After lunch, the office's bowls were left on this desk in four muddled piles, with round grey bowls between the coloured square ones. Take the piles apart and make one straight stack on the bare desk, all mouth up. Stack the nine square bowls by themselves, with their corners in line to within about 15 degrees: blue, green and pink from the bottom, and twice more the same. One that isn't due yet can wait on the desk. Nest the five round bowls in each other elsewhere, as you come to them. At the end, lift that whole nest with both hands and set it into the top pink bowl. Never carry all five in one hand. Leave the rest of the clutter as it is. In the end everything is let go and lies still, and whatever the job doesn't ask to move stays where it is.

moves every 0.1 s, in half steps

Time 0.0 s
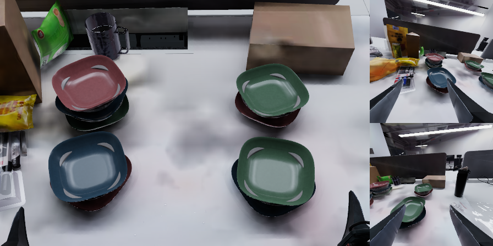C553 R569631314491498600599504509088 L425633308506502600599486495090

R484502501498498494500 L500502502496498498500
R470504502497494488500 L498502504494498494500
R433508509495488472493 L496504510487494487493
R405506513496484458493 L493502514481492479493
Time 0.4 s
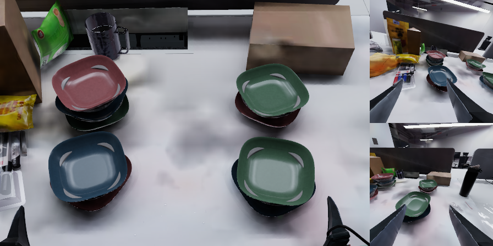C553 R562635314485505599599497516085 L425634309504508600598483497088

R379500516497480446488 L491504522473488471487
R373494518501480444492 L489506525466486464490
R367496519501478442488 L489512529460482458485
R365500521499476442492 L489516529456482456489
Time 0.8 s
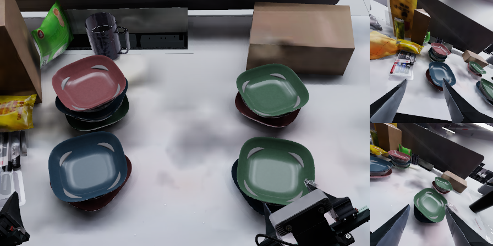C553 R533639317470522593584459537069 L423636314499532595592462514070

R361504521497476442488 L487520529454480454485
R359512519493474442492 L489520529454480454489
R361520517491474437489 L495520528454482452485
R363524515491474435492 L495520528454482454489
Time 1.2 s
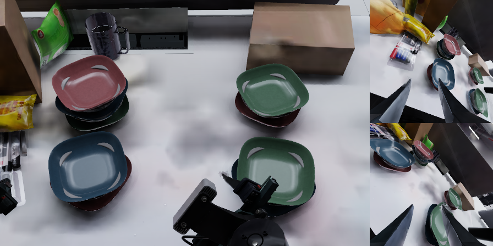C553 R504640321464539585555435553055 L420640321500559581575447539053

R365528513491472433488 L495520526454482454485
R367528513491472433492 L495520526454482454489
R367528513489472433489 L495518522454482456485
R367528513489470433492 L497518520456482458490
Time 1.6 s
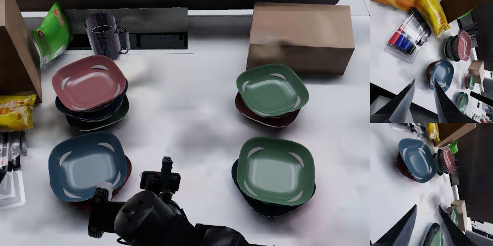C553 R479644324467555577521425562043 L418643326509576564556443560037

R379528510491472437490 L499514514464486464489
R392528507491474441493 L502512508470488468494
R426522502492480456494 L504506504479492479494
R458516500494486468500 L504504500485496485500
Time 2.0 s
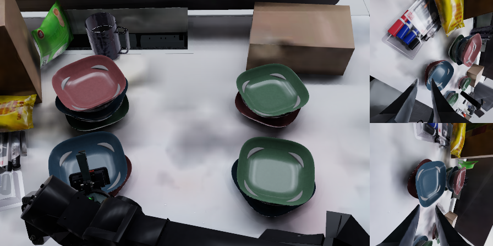C553 R456649327477569568483428567031 L416645330519585549540448575027

R486506499497494482500 L504502498492498492500
R498500498500498492500 L502500496496498494500
R502498496 L504498496
R502496498 L504498496
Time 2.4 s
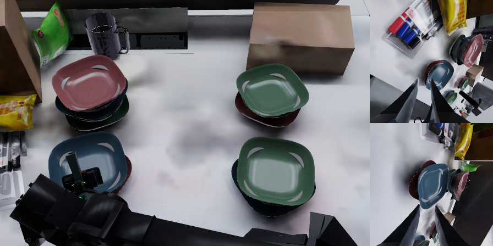C553 R454650327479571567479430568030 L416645330521585548539448576026

R502496500 L504498496
R502496500 L504498496
R502496500 L504498498
R502496500
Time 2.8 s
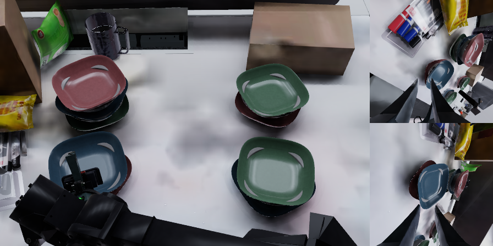C553 R454650327479571567478429567030 L417645329521586547538448577026

hold
hold
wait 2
R500516498
R498534496498498502500
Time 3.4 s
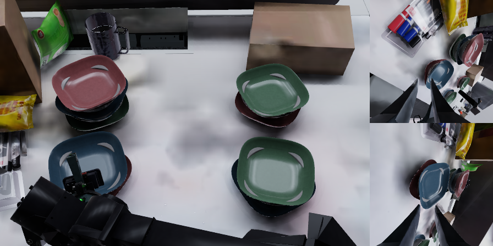C553 R455652326480571568478429567030 L417645329522586547538448577026

R494546504
R485548511
R485544519
R489540521
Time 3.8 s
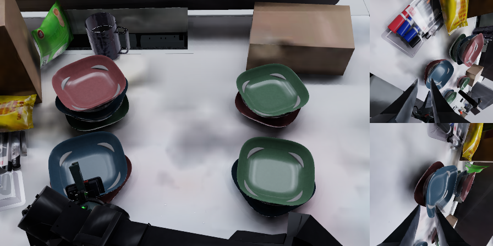C553 R454659328479571567477429567030 L417645329522586547538448577026

R491522518498498502482
R492510510500498504482
R492502506500498504477
R492502502498498504486
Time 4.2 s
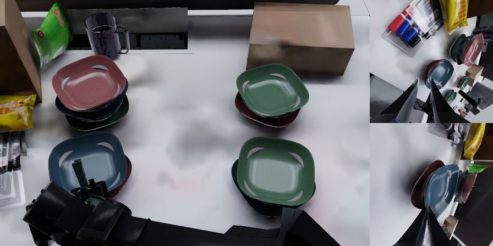C553 R454660330479570568478429567004 L417645329522586547538448577026

R494504500
R494504500
R496494500
R496484500
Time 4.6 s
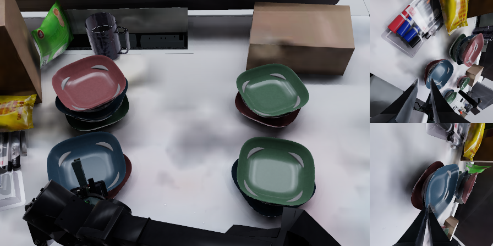C553 R453660330478571567478430567004 L417645329522586547538448577026

R498462500
R500442502502500500497
R502442502
R502452502
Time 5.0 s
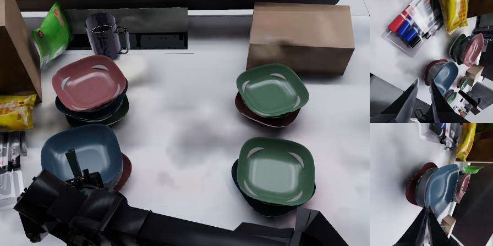C553 R453652330477571567478430567004 L417645329522586547538448577026

R502474500
R504488500
R502490500
R502490500
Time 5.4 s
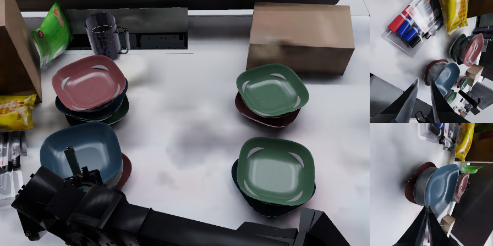C553 R453651330478571566477430568004 L417645329522586547538448577026

R502490500
R500490500
R502492502
R502496502
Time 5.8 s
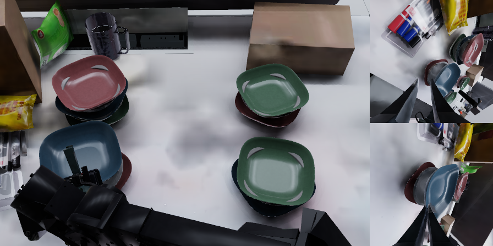C553 R453650330478571567477430567004 L417645329522586547538448577026

R502496502
hold
hold
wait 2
R516500497498494498497 L504502500
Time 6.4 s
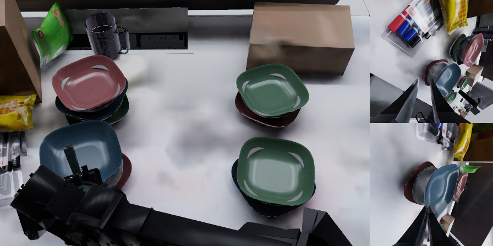C553 R453650330478571567477429567004 L417645329522586547538448577026

R530500494498490498497 L510504500
R565498485498474500497 L522512501
R593498483498462500497 L532518502
R615494480498450500497 L546526502
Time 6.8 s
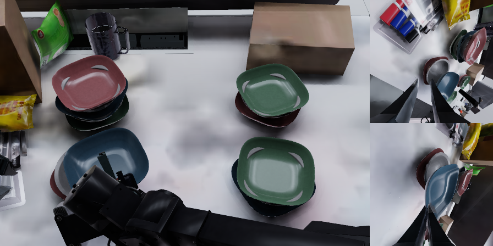C553 R467651326473573562466432565004 L421647329523586547538448577026

R619492476500444502497 L554528505
R622512470500440502497 L560530505
R620528468500440500497 L558530507
R604548469500444500497 L548526506
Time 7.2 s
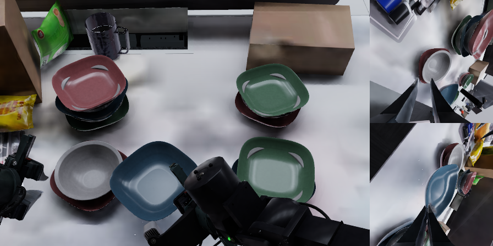C553 R497653322454575548445433550004 L434652330523585547539448576026

R589558472500448500497 L538524506
R555548479500462502497 L524518505
R527532483500472504497 L514514505
R502512490500482506497 L504508502
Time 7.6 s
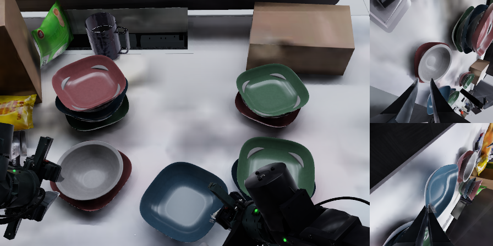C553 R509662318447575539436434539004 L439654330523585547538448576026

R494506494498490504497 L500506502
R490502496498494504497 L496506500
R490502496498496504497 L496506500
R490502496498496504497 L496506500
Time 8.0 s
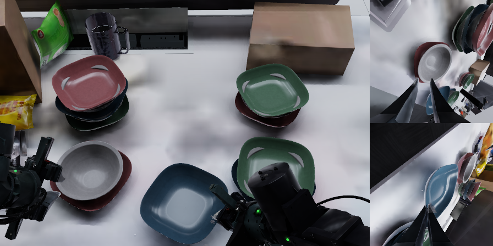C553 R509662318446575538435434538004 L439654330523585547538448576026

R492502496498496504497 L496506502
R494502496 L498504502
R496502498
hold
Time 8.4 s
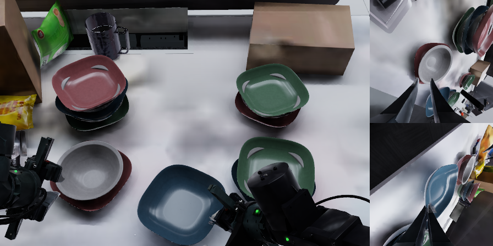C553 R508662318444575536435433537004 L439655330522585547538448577026

hold
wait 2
R500510498 L502516494
R500522498 L504530490498502500500
R502530498 L508540496
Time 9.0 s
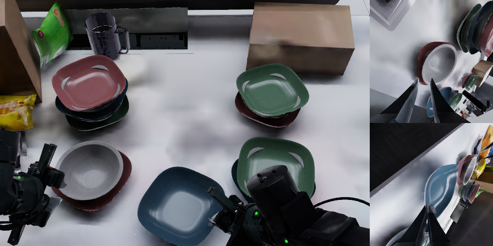C553 R508664318444575536435433537004 L440659329522586546538449577026

R502528500 L510540506498500498500
R500514500502500500515 L511534513
R500504500502500500515 L509526516
R502498500502500500524 L505514512502500498486
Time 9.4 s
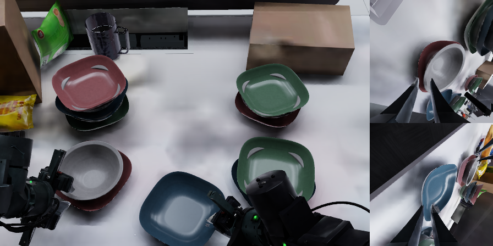C553 R507667318444574537436433537020 L441665331522586545538450578024

R506498498500500498514 L502506508502500500486
R508482494500500498507 L502500502502500500479
R510468493 L500498502500500500486
R510460493 L500498500500500500495
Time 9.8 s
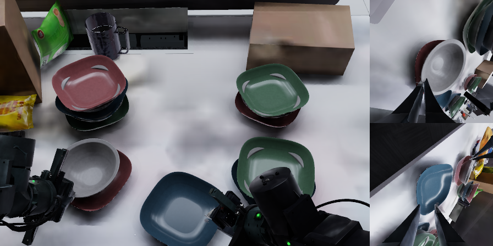C553 R508662317443573537436432535030 L442665332523586546538448577005

R512462491 L498500496
R510480491 L498488498
R508496492 L498476498
R506506494 L500448500
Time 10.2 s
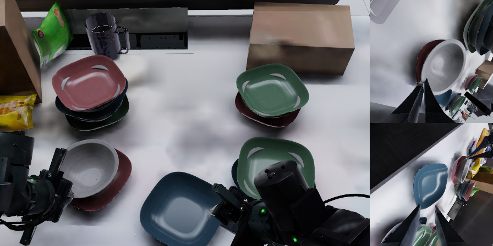C553 R509658317443573537436432536030 L442663331522587545538450578005

R504504496 L500426504
R504504498 L500434502
R504504496 L500454498502500500496
R504502498 L500478496
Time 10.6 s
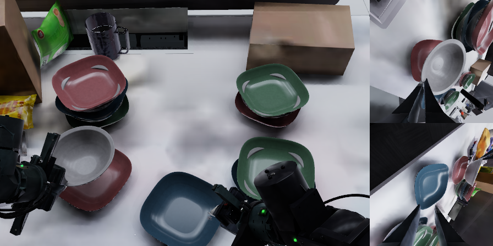C553 R509658316444574537435433536030 L441653331522586546538449577005

L502488500
L502494504
L502494504
L502494504
L502494504
L502494504
L502494504
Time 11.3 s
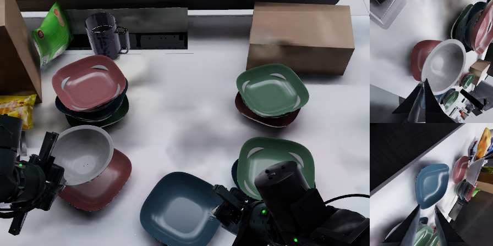C553 R509658316444574536435433536030 L441653331522586546538449577005

L500496502
hold
hold
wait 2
R508496502 L510492504
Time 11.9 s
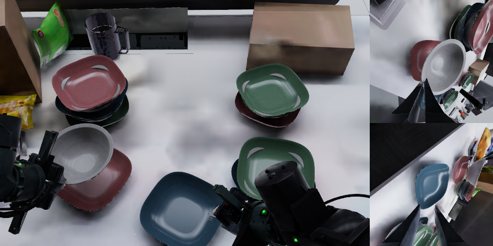C553 R510658316444574537435433536030 L442652332522586547538448577005

R514490505 L518486509500500502496
R534480510500498502500 L545472522500498504496
R547472512498496504500 L563466531498496506496
R571470520498492504500 L586462542498496506496
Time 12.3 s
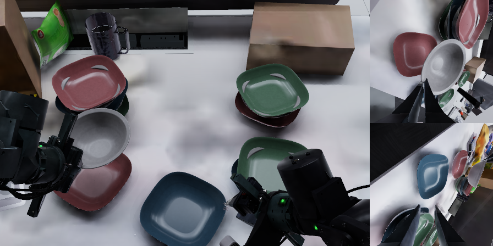C553 R516655319444574538436432537030 L450646336521585548539448576004

R585472520498490504500 L598468551498494508496
R597484521498488504500 L607492553496492508496
R599492521498486504500 L607512553496492508496
R597500521498486504500 L598544551498492508496
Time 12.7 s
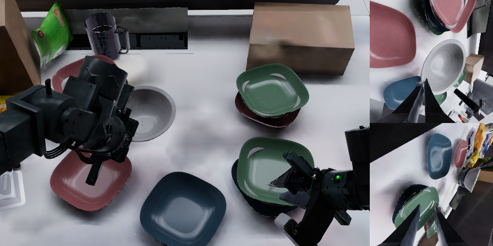C553 R537650326441572535437431535030 L473644348517586548540450577004

R595502521500486504500 L592564549498492510496
R579502516500486506500 L576574542500492508496
R566502511500486506500 L562572535502494506496
R540502504498488506500 L537552526502494504496
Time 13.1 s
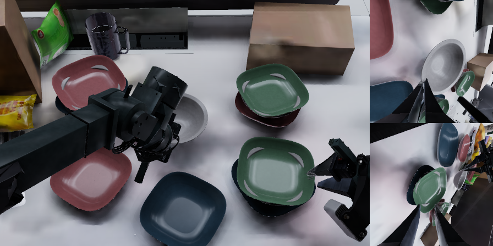C553 R552650331438571533436430532030 L487656355512587547540452578004

R522502499498492504500 L521534519
R506500496498496504500 L507512510
R498500494 L502504506
R494500496
